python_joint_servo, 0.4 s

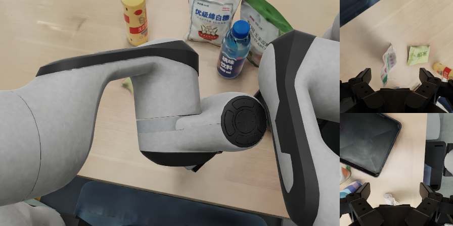R joints 0 -41 -1 -154 1 112 45, 326 -253 306, -1 2 -100, -100 1 1, 85. L joints -32 -15 -24 -150 22 132 98, 283 -48 203, 29 24 -93, 49 79 35, 85. Camera -21 -70 1031, 36 8 -93, 21 -98 0
right.servo_j([0.000, -0.712, -0.017, -2.687, 0.009, 1.963, 0.781])
right.gripper.move(0.085)
left.servo_j([-0.563, -0.262, -0.418, -2.619, 0.381, 2.310, 1.702])
left.gripper.move(0.085)

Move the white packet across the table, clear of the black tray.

left.servo_j([-0.572, -0.201, -0.434, -2.591, 0.429, 2.331, 1.762])
